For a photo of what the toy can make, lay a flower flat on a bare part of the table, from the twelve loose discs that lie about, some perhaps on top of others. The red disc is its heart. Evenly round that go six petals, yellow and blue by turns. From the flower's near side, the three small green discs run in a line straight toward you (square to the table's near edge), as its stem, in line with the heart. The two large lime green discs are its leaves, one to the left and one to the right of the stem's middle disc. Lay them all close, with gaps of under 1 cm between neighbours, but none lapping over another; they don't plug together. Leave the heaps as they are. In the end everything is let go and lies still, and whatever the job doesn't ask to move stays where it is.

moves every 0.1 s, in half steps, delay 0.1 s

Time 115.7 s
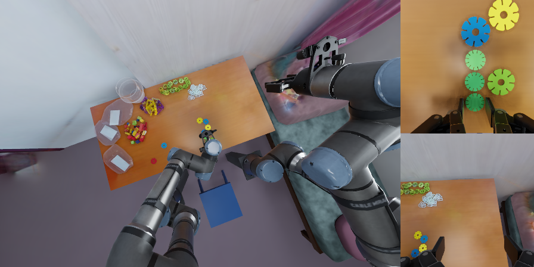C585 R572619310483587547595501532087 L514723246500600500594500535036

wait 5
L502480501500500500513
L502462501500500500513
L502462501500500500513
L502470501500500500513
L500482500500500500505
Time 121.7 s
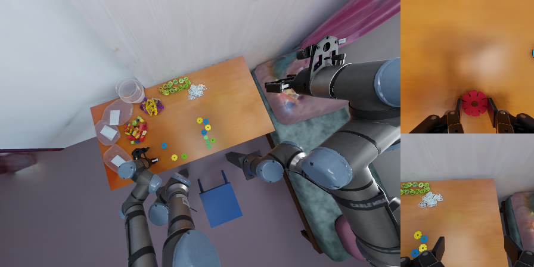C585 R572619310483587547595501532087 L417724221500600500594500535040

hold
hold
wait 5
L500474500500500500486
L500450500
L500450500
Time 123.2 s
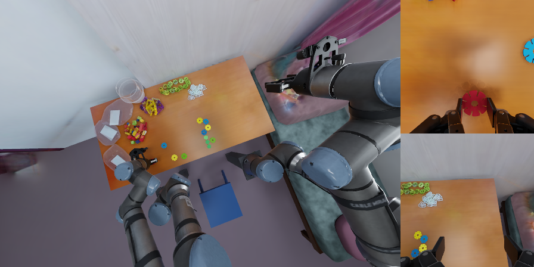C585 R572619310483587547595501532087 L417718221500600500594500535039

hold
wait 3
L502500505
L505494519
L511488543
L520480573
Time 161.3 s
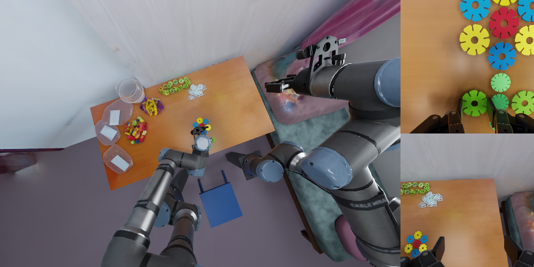C585 R572619310483587547595501532087 L502723251500600500594500535039

L498502499500500500509
L500500500500500500508
hold
hold
hold
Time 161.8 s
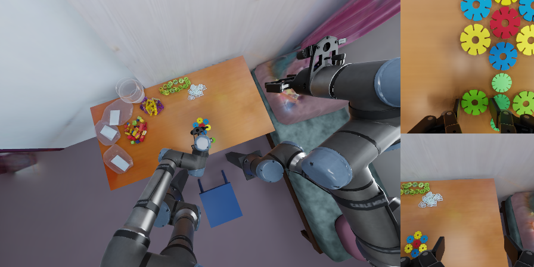C585 R572619310483587547595501532087 L502723251500600500594500535048

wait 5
L500480500500500500540
L500460500500500500540
L500460500500500500540
L500468500500500500540
L500480500500500500529
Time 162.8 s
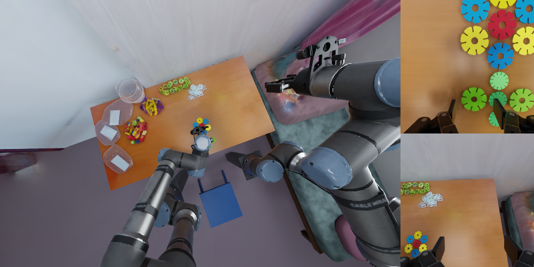C585 R572619310483587547595501532087 L502719251500600500594500535074

L500490500500500500514
L500494500
hold
hold
hold
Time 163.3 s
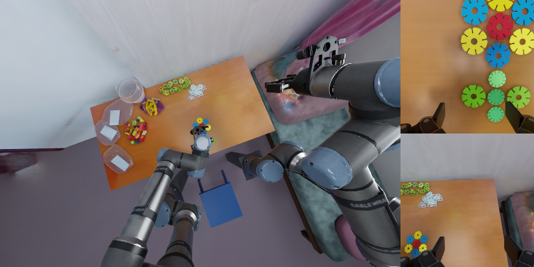C585 R572619310483587547595501532087 L502718251500600499594500535088

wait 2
L499488502
L501452509
L503402514
L502350512
L500312504
L499304493
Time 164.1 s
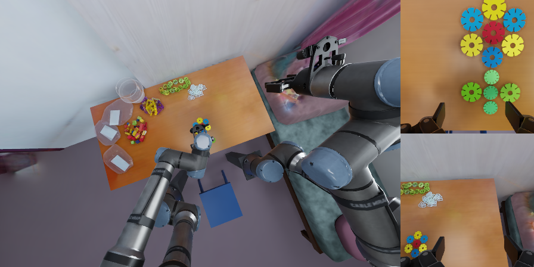C585 R572619310483587547595501532087 L502708252500600500594500535088

L497332486
L497382486
L496428488
L499462493
L499480497
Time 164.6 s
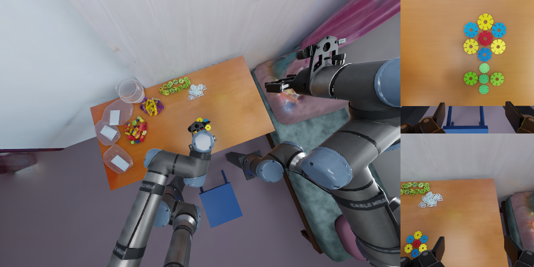C585 R572619310483587547595501532087 L502686251500600500594500535088

L498490499
L500496500
hold
hold
hold
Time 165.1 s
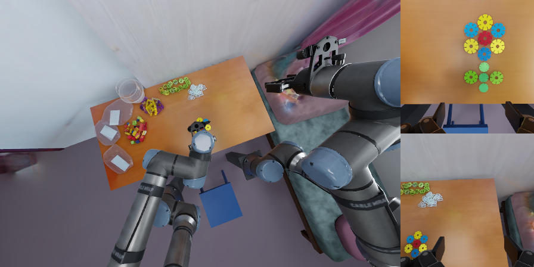C585 R572619310483587547595501532087 L502684251500600500594500535088

hold
hold
hold
hold
hold
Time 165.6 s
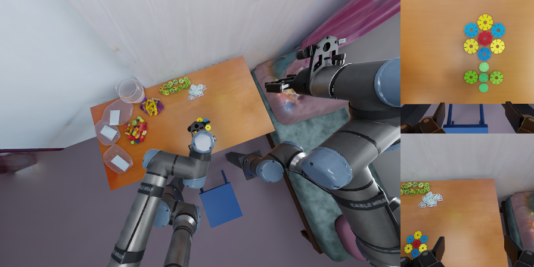C585 R572619310483587547595501532087 L502684251500600500594500535088

hold
hold
hold
hold
hold
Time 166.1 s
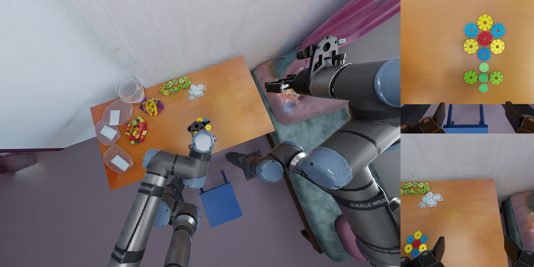C585 R572619310483587547595501532087 L502684251500600500594500535088

done
